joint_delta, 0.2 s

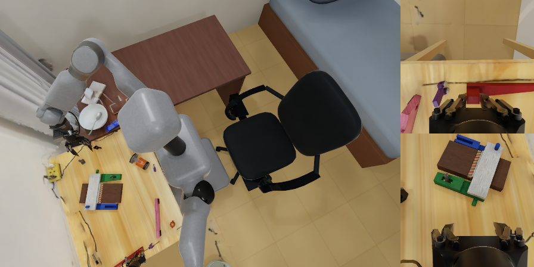R joints -90 -52 33 96 71 5 -52, 469 -267 132, 10 38 -92, 99 -6 8, 74. L joints 98 46 -30 -101 122 2 -44, 402 326 12, 0 -25 -97, 100 3 0, 24. Camera -7 210 1188, -13 -28 -95, -90 43 0

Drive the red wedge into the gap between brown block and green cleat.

R500500500500500500500499 L466507506492492498476476
